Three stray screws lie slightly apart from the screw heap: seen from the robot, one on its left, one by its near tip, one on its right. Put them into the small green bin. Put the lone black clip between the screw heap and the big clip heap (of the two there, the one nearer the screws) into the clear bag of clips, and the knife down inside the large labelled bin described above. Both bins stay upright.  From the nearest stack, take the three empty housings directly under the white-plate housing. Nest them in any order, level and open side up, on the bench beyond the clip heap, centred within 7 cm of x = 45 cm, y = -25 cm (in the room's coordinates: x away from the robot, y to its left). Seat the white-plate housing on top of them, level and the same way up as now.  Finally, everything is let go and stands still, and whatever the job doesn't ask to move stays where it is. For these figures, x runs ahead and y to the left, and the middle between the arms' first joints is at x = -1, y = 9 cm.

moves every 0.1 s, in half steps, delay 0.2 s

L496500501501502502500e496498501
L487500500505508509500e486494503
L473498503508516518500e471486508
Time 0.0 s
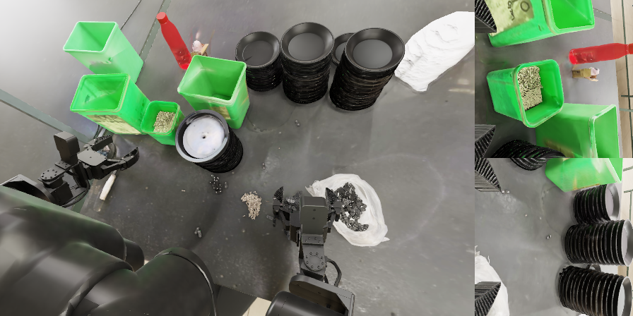C568 R514669289504559581600501494105e479593167 L379668332533558575591502458106e327597212

L464500500512524528500e456478513
L458496502516532535500e443470520
L461498499518542540500e433464527
L466498495520552546500e428458536
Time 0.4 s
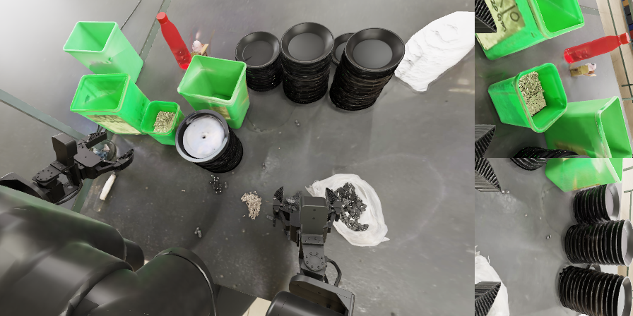C568 R514669289504559581600501494105e479593167 L374667333535557575583519447106e321594214

L475500488521560548500e425452545
L484506478518568551500e423448554
L488516466516578554500e425446564
L491524455515584554500e428444574
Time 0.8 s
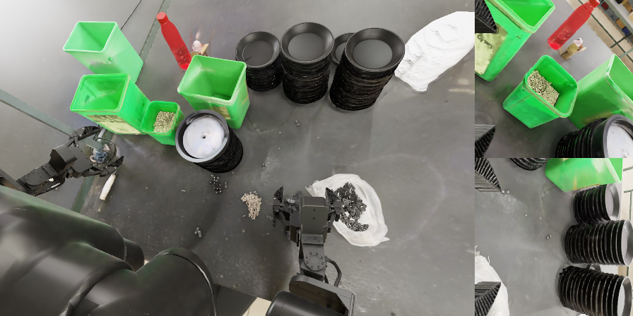C568 R514669289504559581600501494105e479593167 L369667331544559568546550427106e307586222

L484538442511588557500e435444582
L478548436509590556500e444448589
L462554433506592555500e452452595
L446558436504590556500e462458598
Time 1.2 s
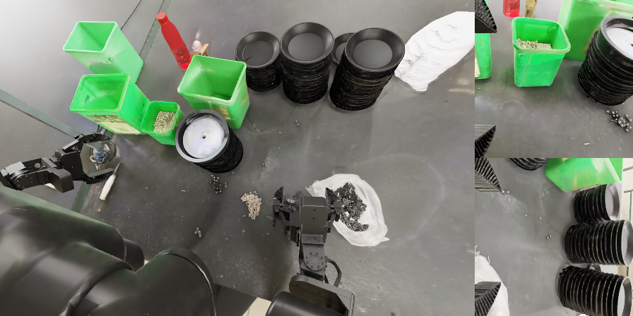C568 R514669289504559581600501494105e479593167 L367672321553573544474563427106e293575238

L431556448504586556500e473464598
L423552461504582554500e481470598
L416546478504576549500e490476592
L418538495505570545500e496482586
